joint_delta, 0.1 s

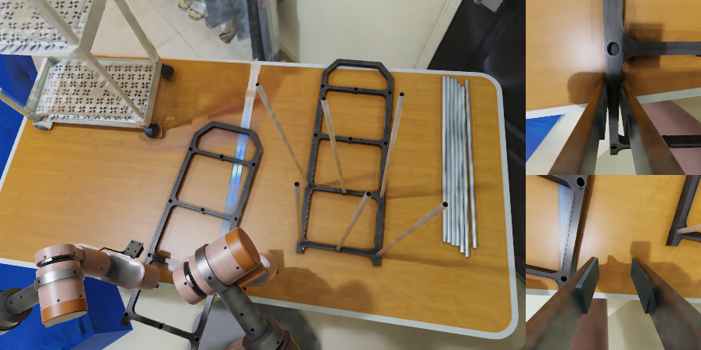R joints 114 -105 -132 -88 -6 109 30, 305 -36 57, 21 -6 -98, 19 -98 10, 34. L joints -83 -86 150 -118 5 111 -53, 242 190 15, 1 0 -100, -9 -100 0, 12. Camera 241 -158 797, 31 17 -93, 20 -97 -10

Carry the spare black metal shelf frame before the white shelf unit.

R548471489598474401572499 L504499497498501501502488
